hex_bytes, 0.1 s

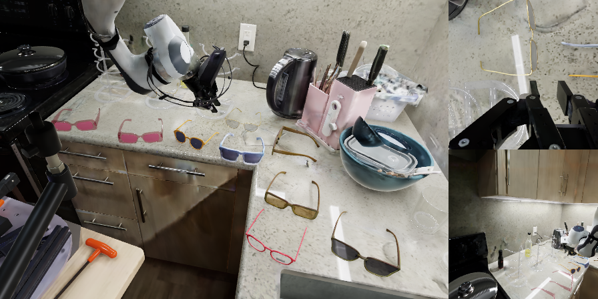R -5 511 874, 49 84 21, -31 39 -86, 27. Camera 613, 3 63 78, 100 -5 0

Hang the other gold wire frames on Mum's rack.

8037F9826800800800B38
